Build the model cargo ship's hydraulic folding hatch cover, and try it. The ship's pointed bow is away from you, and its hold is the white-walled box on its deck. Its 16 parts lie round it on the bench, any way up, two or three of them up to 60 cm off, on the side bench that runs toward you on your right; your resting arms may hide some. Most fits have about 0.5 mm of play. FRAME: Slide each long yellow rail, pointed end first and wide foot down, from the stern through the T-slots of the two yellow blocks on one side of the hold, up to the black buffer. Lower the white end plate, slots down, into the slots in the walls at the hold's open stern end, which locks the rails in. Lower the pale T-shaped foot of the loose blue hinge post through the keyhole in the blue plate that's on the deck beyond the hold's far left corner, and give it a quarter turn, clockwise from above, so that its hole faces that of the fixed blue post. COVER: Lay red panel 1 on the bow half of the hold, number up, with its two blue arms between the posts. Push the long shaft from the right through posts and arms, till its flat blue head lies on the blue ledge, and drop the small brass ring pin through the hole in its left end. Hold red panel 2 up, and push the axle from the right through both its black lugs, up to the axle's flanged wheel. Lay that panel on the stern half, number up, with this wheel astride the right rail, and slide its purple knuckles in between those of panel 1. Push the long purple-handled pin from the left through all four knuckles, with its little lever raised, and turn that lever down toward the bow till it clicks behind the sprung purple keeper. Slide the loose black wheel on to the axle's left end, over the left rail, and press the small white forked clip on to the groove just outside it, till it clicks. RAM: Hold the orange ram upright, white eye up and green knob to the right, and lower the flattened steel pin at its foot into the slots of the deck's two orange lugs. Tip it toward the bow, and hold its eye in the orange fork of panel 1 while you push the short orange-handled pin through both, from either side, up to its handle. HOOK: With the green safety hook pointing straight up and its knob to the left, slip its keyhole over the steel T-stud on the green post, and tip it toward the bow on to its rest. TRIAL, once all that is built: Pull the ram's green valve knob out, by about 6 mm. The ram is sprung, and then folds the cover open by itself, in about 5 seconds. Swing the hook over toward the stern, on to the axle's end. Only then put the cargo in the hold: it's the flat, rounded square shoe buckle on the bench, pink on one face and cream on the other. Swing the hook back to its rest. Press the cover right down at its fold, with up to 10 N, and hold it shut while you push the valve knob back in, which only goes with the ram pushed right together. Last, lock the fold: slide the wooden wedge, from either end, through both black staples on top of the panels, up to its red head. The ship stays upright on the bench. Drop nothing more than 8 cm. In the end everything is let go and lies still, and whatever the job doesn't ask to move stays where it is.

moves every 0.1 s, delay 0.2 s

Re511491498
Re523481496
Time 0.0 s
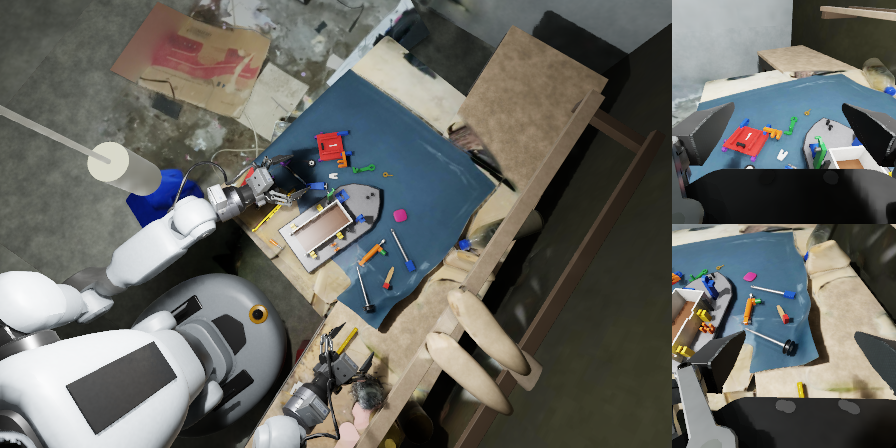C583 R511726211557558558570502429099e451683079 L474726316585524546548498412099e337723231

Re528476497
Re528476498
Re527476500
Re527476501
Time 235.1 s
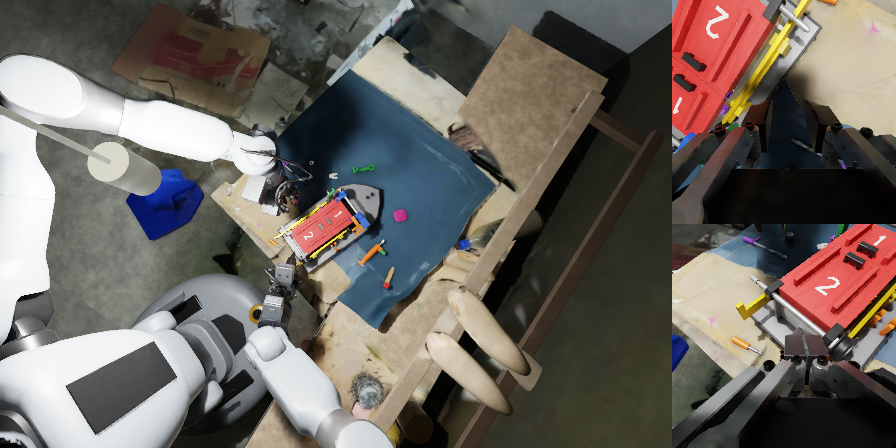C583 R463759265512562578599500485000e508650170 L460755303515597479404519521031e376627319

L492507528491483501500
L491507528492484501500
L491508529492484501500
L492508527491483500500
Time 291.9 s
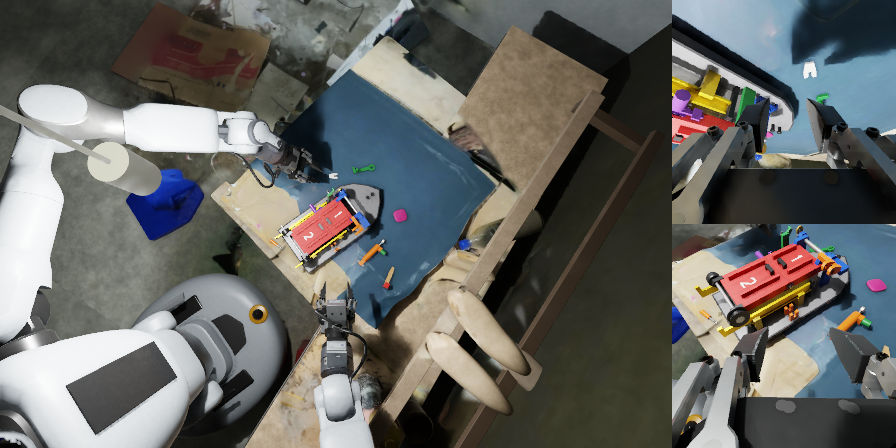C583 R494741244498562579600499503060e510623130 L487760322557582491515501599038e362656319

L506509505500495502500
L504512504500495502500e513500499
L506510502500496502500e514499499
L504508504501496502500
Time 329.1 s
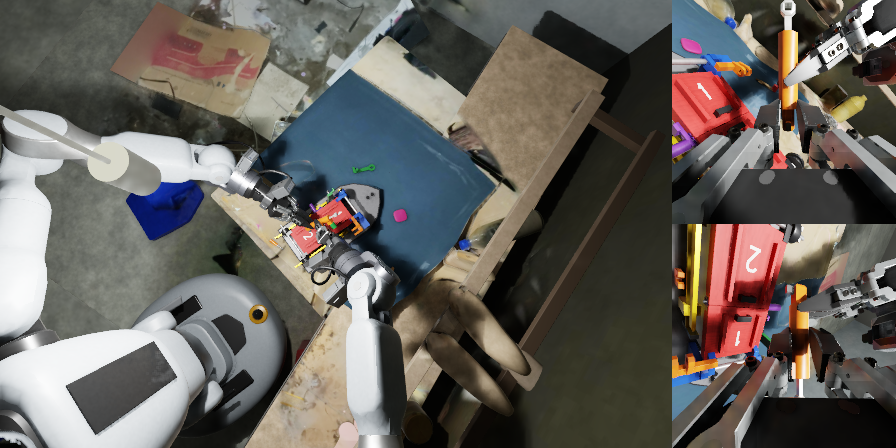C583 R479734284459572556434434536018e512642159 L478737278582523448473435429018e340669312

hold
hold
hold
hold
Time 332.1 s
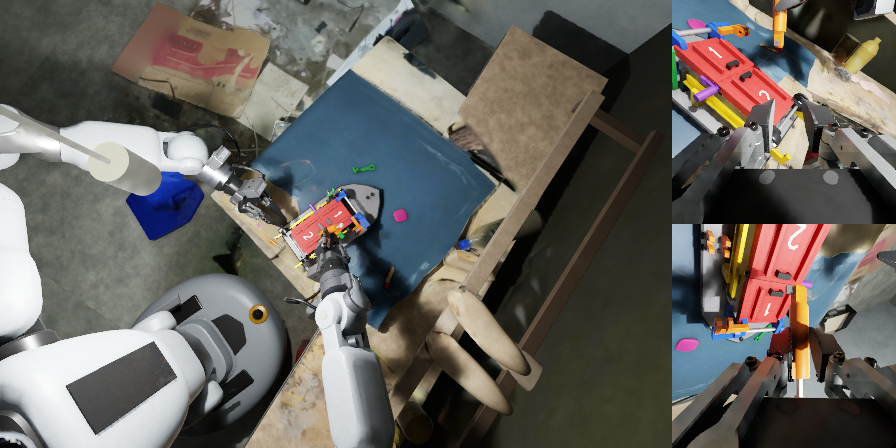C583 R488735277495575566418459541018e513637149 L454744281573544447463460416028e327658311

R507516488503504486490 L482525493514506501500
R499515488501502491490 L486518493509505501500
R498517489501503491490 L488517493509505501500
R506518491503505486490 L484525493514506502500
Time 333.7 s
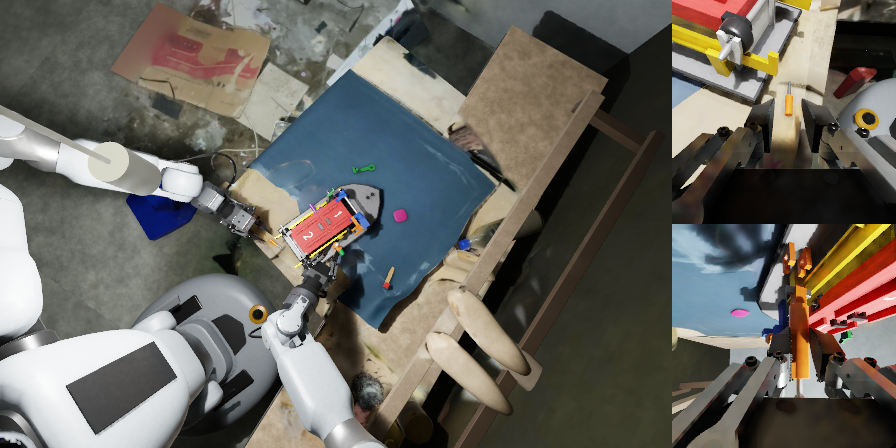C583 R493753270540559570415496552018e510652162 L440770275559569458445496416028e326658311

R500507499500501496490e497515501 L501508498504502500500
R500505499e497514497 L500505498
R500504498 L500502499
R503500499
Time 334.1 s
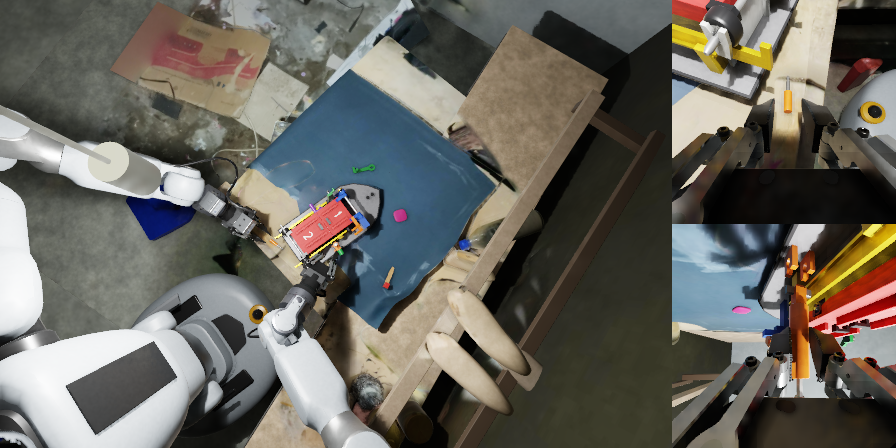C583 R492755270543557570415500553018e509655164 L440772274558571460443499418028e327659311

R502500499
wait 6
L501504500
L501506499
L501506499
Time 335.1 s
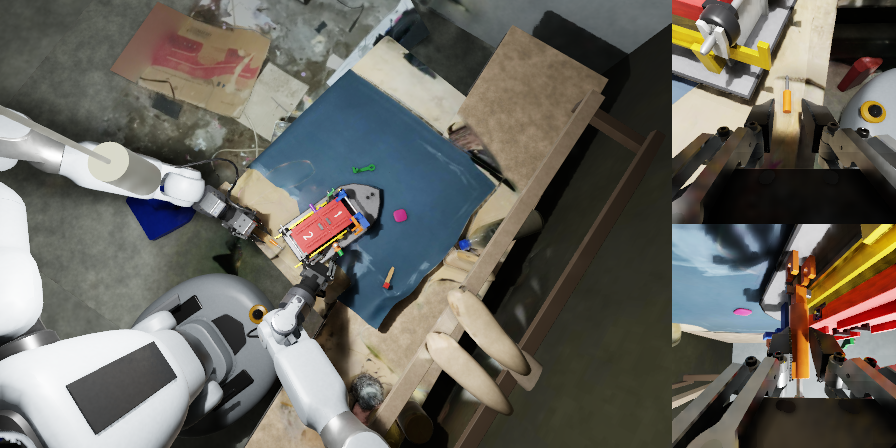C583 R493755270544557570415500553018e509657163 L440773274558571460443500418028e328660311

L501506500
L501507500501500500500
L501507499
L502506498
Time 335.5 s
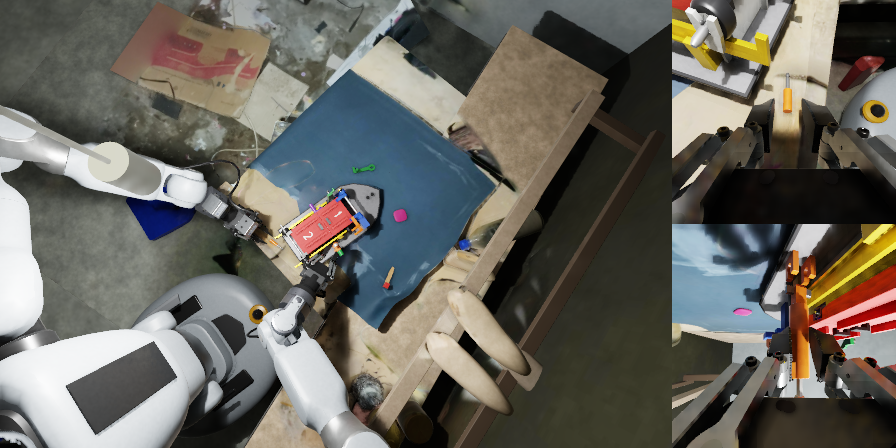C583 R493755270544557570415500553018e509657163 L440776274558572461443500418028e329661311

L502506499
L501506500501500501500
L502506499
L504505497
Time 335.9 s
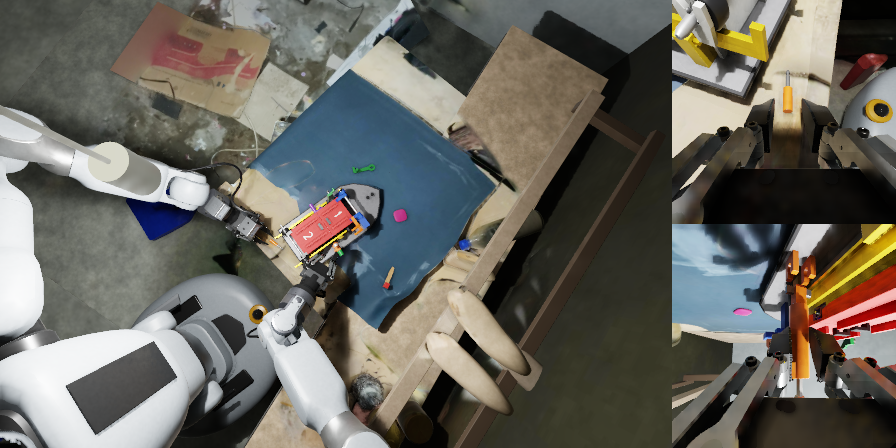C583 R493755270544557570415500553018e509657163 L441778274557572461443500418028e331663311

L503505498
L503505498
L504505498
L503505498
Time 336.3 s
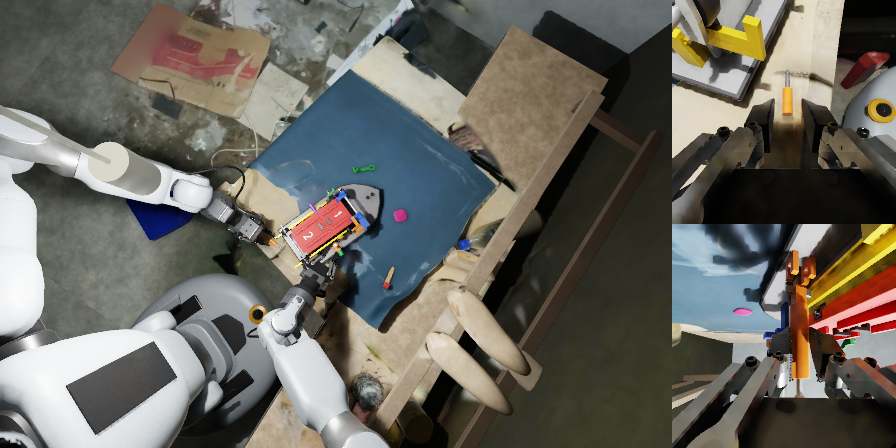C583 R493755270544557570415500553018e509657163 L443780273557572461443501418028e332665311

L501503500500500500472
L500501500500500500472
L500500500500500500483
L500500500500500500492
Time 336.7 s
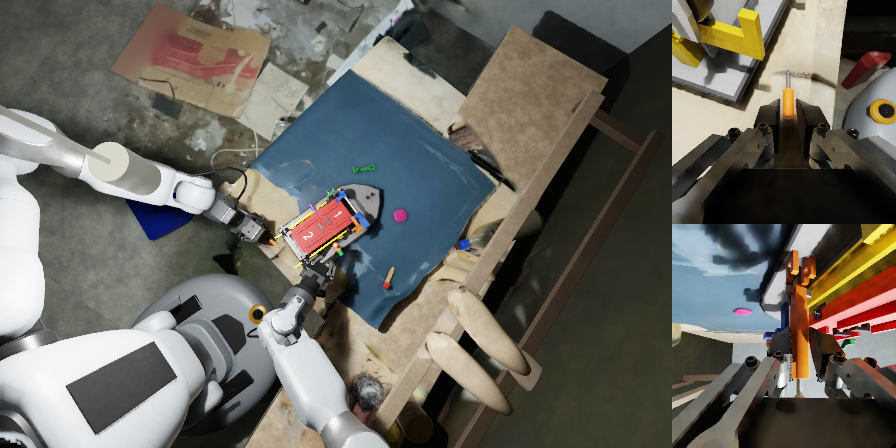C583 R493755270544557570415500553018e509657163 L443781272557573461443501418009e333666311

L500500500500501500492
L500500500500501500492
hold
hold
hold
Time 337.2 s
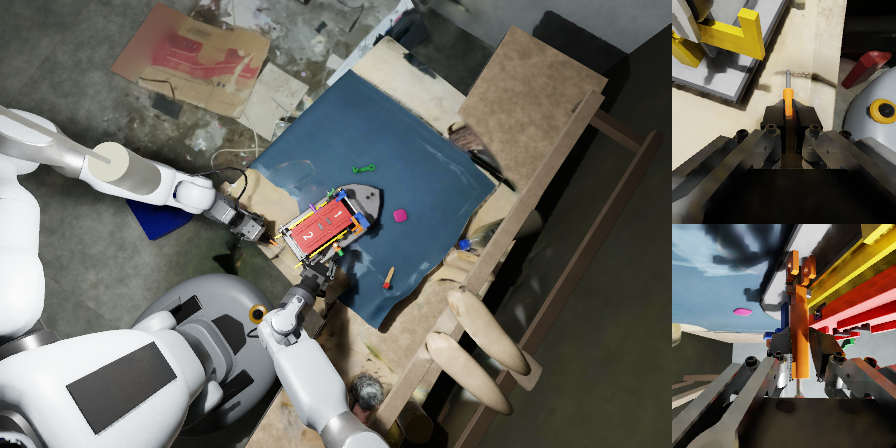C583 R493755270544557570415500553018e509657163 L443781272557572461443501418009e333666311

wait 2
L498487500
L496474500
L494459499501501497492
L493451497502503495492
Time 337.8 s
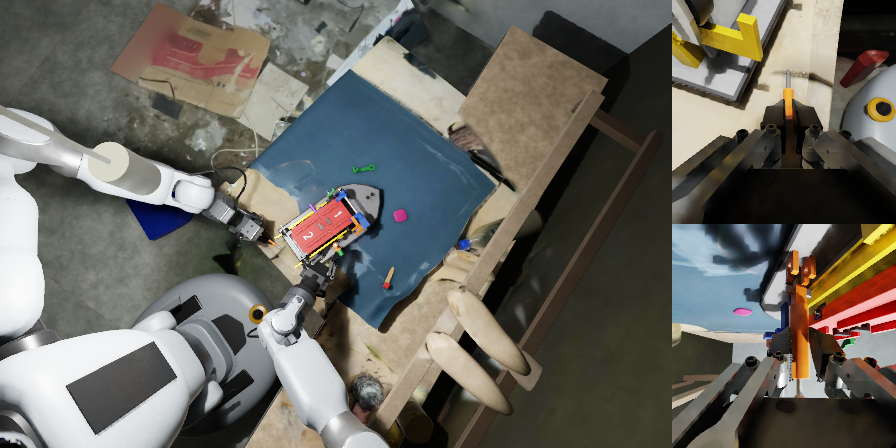C583 R493755270544557570415500553018e509657163 L442777273556573461443500418009e330662311

L492449495502504495492
L493448495503504494492
L507452501505505492492
L521455505506507490492
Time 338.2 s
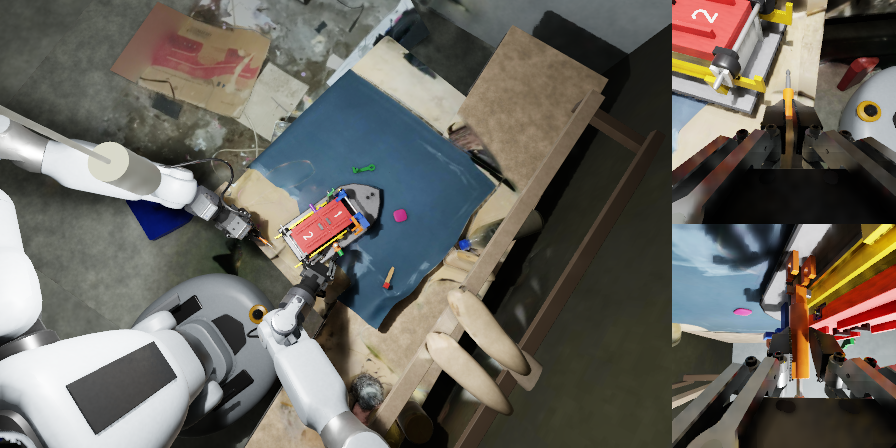C583 R493755270544557570415500553018e509657163 L438758273559571461439507421009e322653310

L531470510506507490492
L533487513505506492492
L533494513504505494492
L534495516505504493492
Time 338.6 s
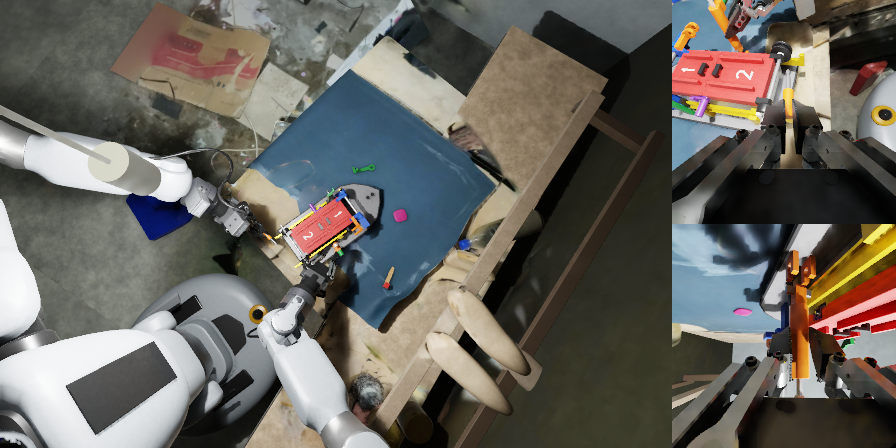C583 R493755270544557570415500553018e509657163 L449746275563566460433521429009e322651310

L535495516505504493492
L534496515505504493492
L535495516505504493492
L534496516505504493492
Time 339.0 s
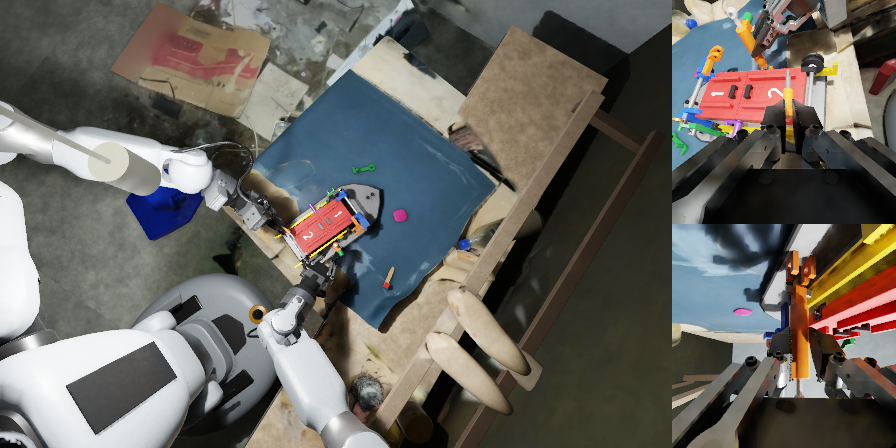C583 R493755270544557570415500553018e509657163 L463745281567563460431533435009e331656313

L534496516505505493492
L534497516504505494492
L535497516504504494492
L533498516505503494492
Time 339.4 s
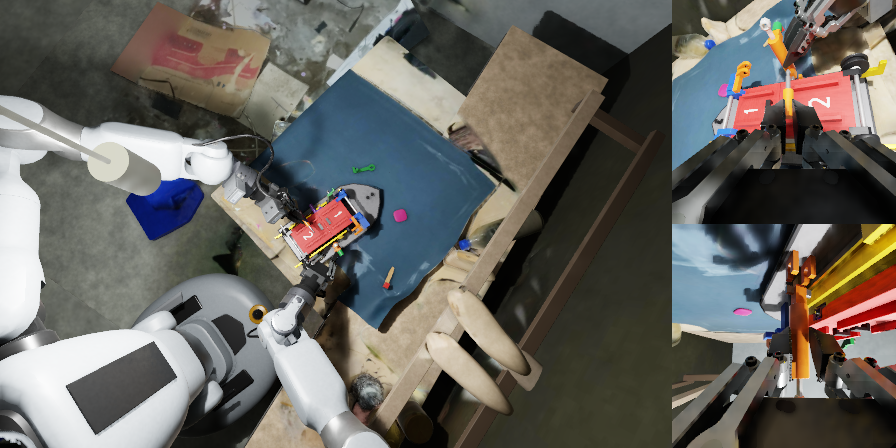C583 R493755270544557570415500553018e509657163 L477744286569559459429543443009e341661315

L532504513504502495492
L531508511502502496492
L523508509501501497492
L516510509
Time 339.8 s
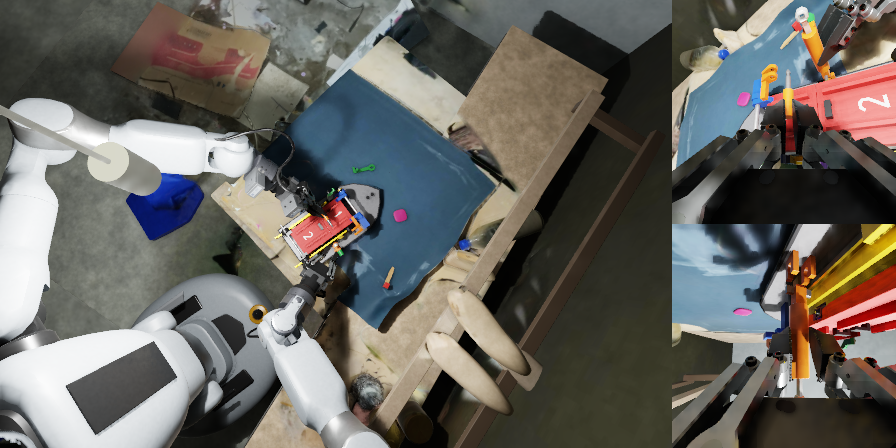C583 R493755270544557570415500553018e509657163 L490745289571556458430551449009e352665316

L514511505
L512511501
L509509502
L506506502
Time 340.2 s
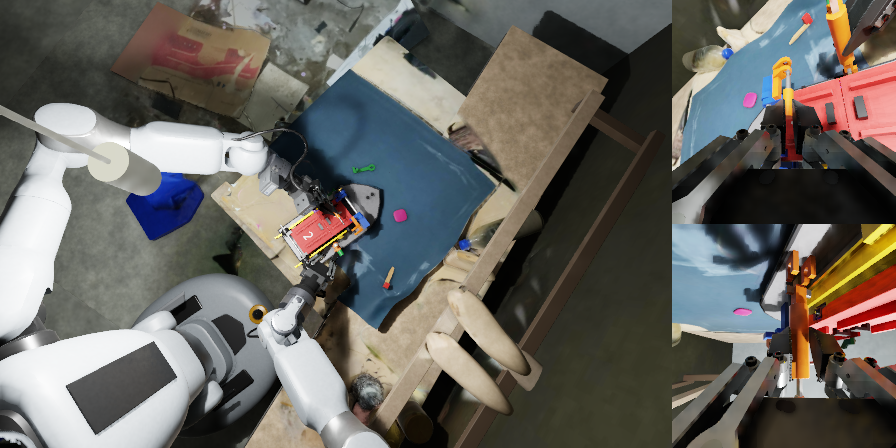C583 R493755270544557570415500553018e509657163 L496749291572556458431552450009e359669315

L505506501
L504506500
L504506500
L505506500
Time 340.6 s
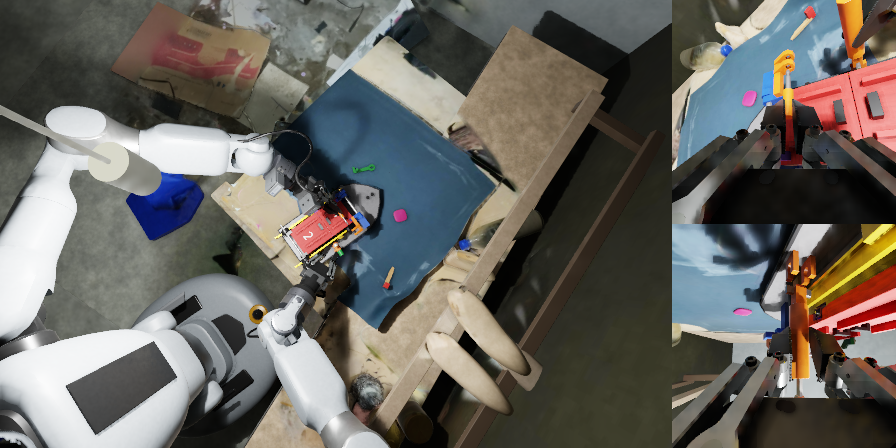C583 R493755270544557570415500553018e509657163 L499752291572556458431552450009e362670315

L505506500
L503504500
hold
hold
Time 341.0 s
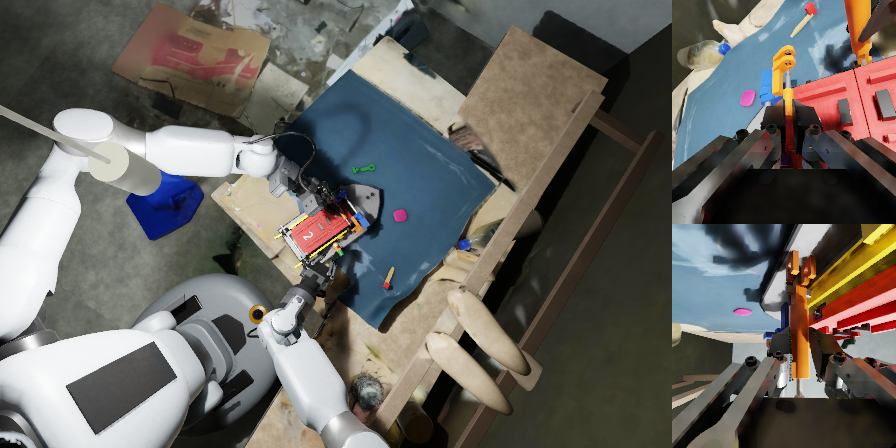C583 R493755270544557570415500553018e509657163 L500754292572556458431552450009e364671314

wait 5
R500503499
R500505499501499499490
R499505500
R498504501
R497502502e499508496
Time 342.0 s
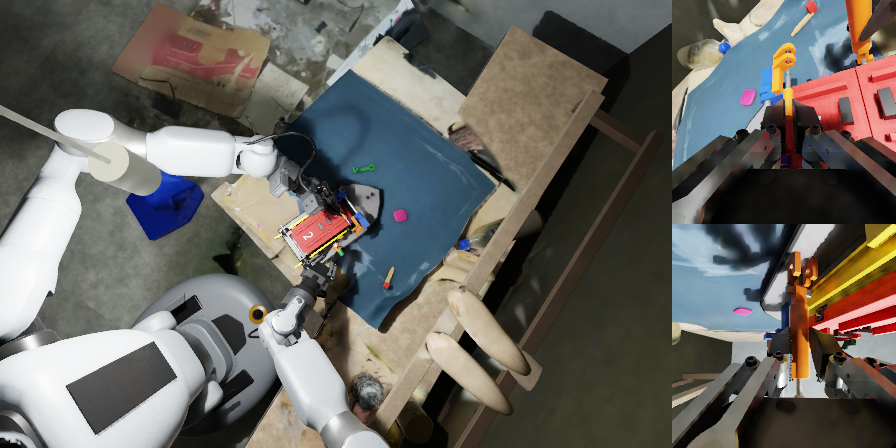C583 R494757270544556570415501553018e508658163 L500754292572556459431552450009e364672314

R497503502e499509495
R499504500
R500503501
R499503501
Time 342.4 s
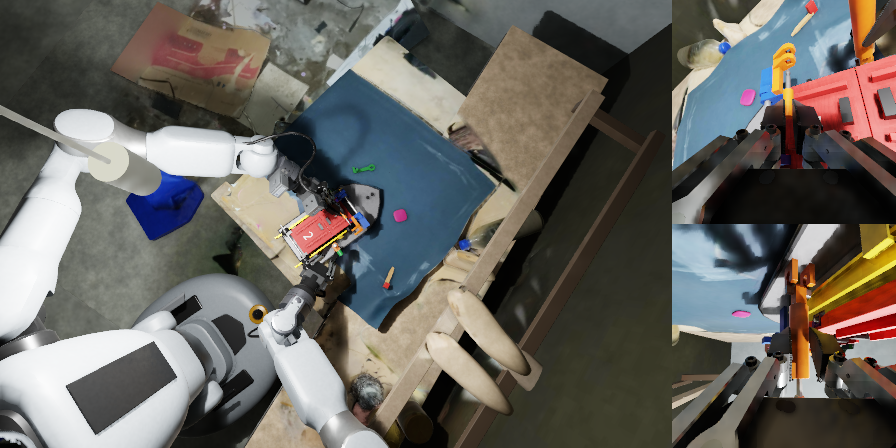C583 R493758270544556570415500553018e508660162 L500754292572556459431552450009e364672314

R499503500
R499504500
R500504500e499507495
R500505500e498508495
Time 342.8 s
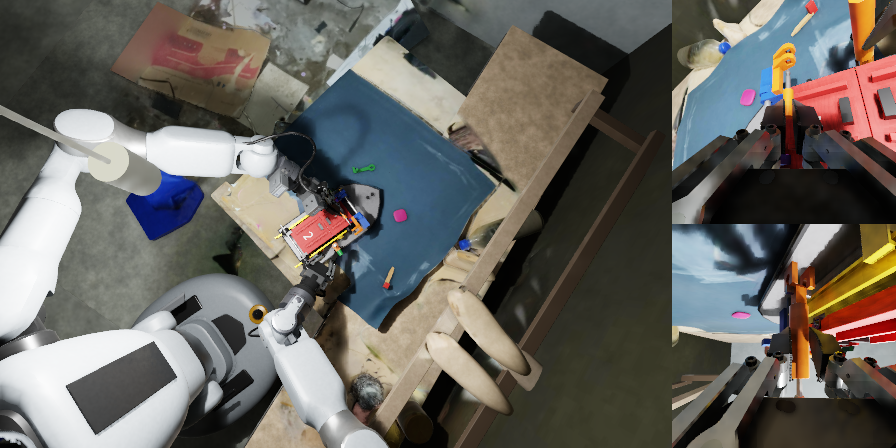C583 R493758270544556570415500552018e508661162 L500754292572556459431552450009e364672314

R501504500
R500504500
R500505500
R500504500
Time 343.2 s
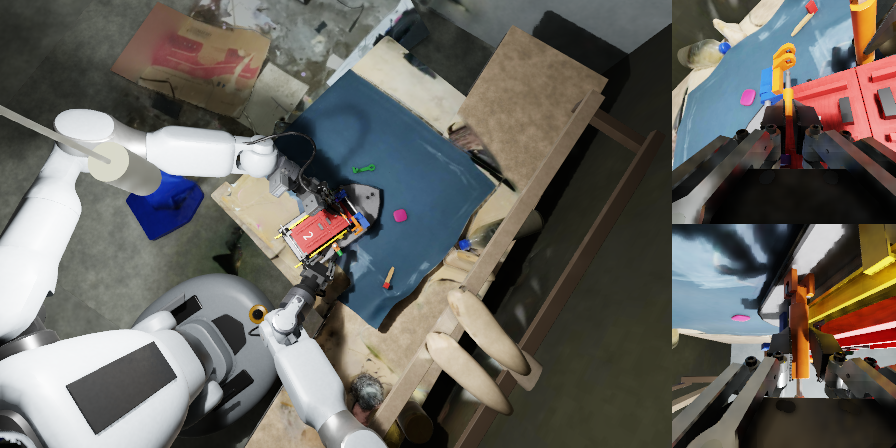C583 R493760270543556570415500552018e507663161 L500754292572556459431552450009e364672314

R500502500
R500500500
hold
R501500501497500504490
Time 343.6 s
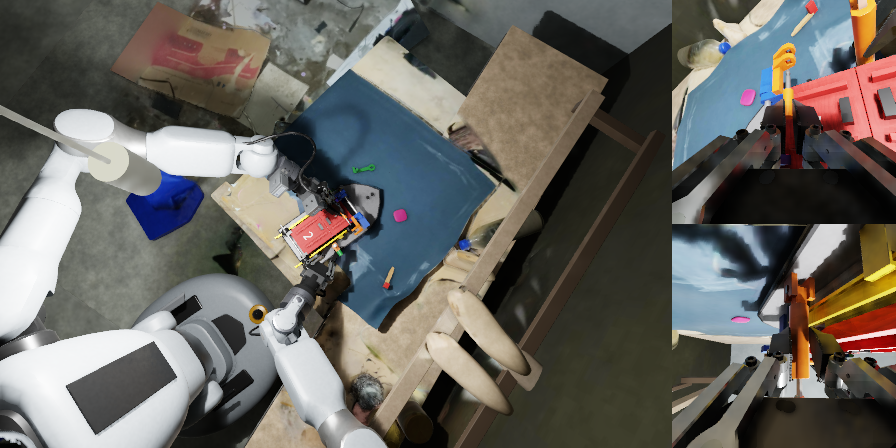C583 R493761270544556570415500552018e507663161 L500754292572556459431552450009e364672314

R502500502495500507490
R503499502494499508490
R503499502494499508490
R503499502494500508490
R503500502494500508490
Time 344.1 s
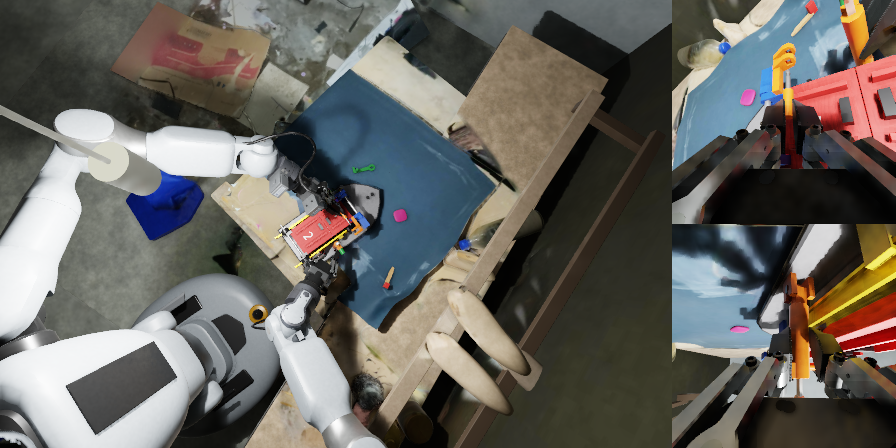C583 R493761271536566565415495552018e509659160 L500754292572556459431552450009e364672314

R503500502494500508490
R503500502494500508490
R503500502494500508490
R503500502494500508490
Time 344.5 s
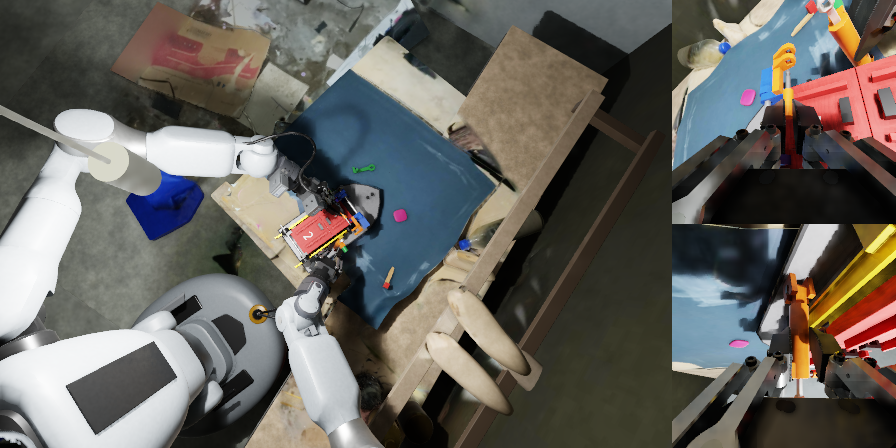C583 R494761271528576559416490553018e510655159 L500754292572556459431552450009e364672314

R503501502494500508490
R503501502494500508490
R503501502494500508490
R503501502494500508490
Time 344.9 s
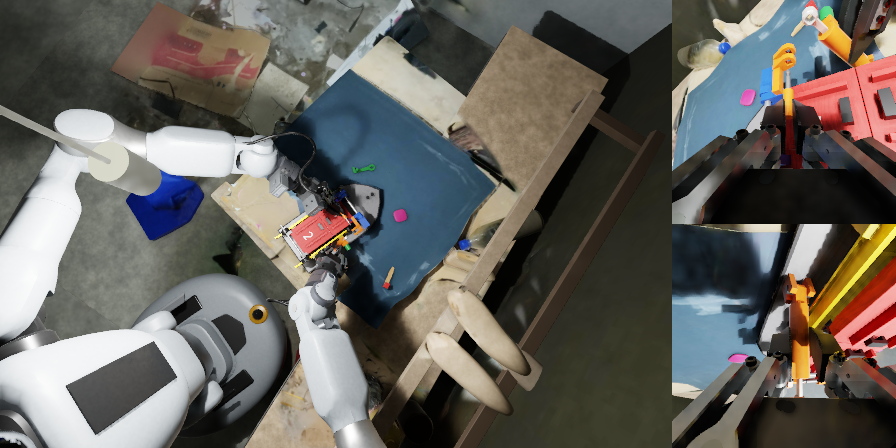C583 R495762272518584552417484554018e510652160 L500754292572556459431552450009e364672314

R503502502494500508490
R503502502494500508490
R503502502494500508490
R503502502494500508490e499492512
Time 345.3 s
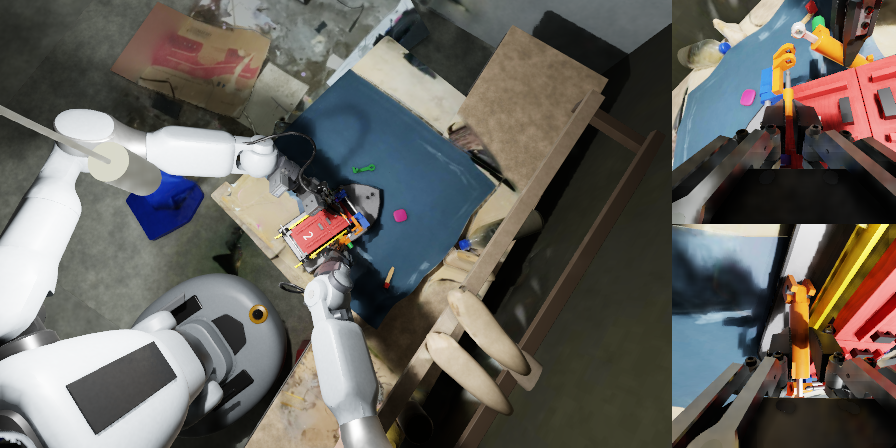C583 R496763273508590544420479556018e510650162 L500754292572556459431552450009e364672314

R502501501497500505490e499493508
hold
hold
hold
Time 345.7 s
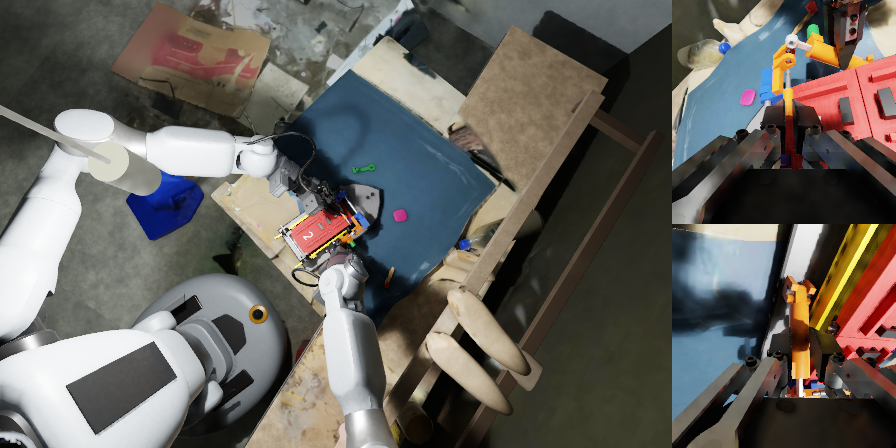C583 R496763273501592539421476557018e510648165 L500754292572556459431552450009e364672314

hold
R501501501499500501490
R501502501498500502490
R501502501498500503490
R501502501498500503490
R501502501497501503490
